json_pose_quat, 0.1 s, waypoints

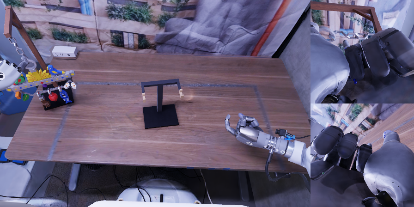R 483 -290 184, 98 21 -2, 21 -98 -5, 39, tips -52 -140 241, -48 -187 240, -19 -135 143, 4 -133 146, 21 -137 140. L 544 560 354, 83 51 -24, 53 -56 64, 59, tips -87 132 218, -88 203 218, -35 141 113, -14 141 110, 7 145 107. Camera 30 10 881, 58 4 -81, 6 -100 0
{"right": {"position": [0.483, -0.290, 0.184], "rotation": [0.091, -0.712, -0.056, -0.694], "gripper": 0.039, "thumb": [-0.052, -0.140, 0.241], "index": [-0.048, -0.187, 0.240], "middle": [-0.019, -0.135, 0.143], "ring": [0.004, -0.133, 0.146], "little": [0.021, -0.137, 0.140]}, "left": {"position": [0.544, 0.560, 0.354], "rotation": [0.053, 0.635, 0.467, 0.613], "gripper": 0.059, "thumb": [-0.087, 0.132, 0.218], "index": [-0.088, 0.203, 0.218], "middle": [-0.035, 0.141, 0.113], "ring": [-0.014, 0.141, 0.110], "little": [0.007, 0.145, 0.107]}}

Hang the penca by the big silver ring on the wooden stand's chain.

{"right": {"position": [0.483, -0.290, 0.183], "rotation": [0.092, -0.714, -0.057, -0.692], "gripper": 0.041, "index": [-0.048, -0.186, 0.240]}, "left": {"position": [0.543, 0.580, 0.372], "rotation": [0.051, 0.646, 0.550, 0.527], "gripper": 0.055, "thumb": [-0.087, 0.133, 0.218], "ring": [-0.014, 0.141, 0.109]}}
